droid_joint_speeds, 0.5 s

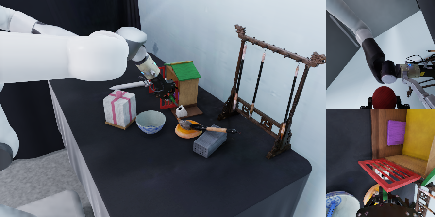R joints 83 7 -104 -61 29 56 24, 605 -27 99, 54 -4 -84, 84 -9 54, 9. L joints -38 62 66 -87 64 -16 60, 421 137 293, 29 -90 32, 55 -12 -83, 56. Camera 178 -813 621, 38 75 -54, 90 -45 0

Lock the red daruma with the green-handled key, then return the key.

[-0.02, -0.03, -0.01, 0.06, 0.00, -0.03, 0.00, 1.00, 0.00, 0.00, 0.00, 0.00, 0.00, 0.00, 0.00, 0.34]
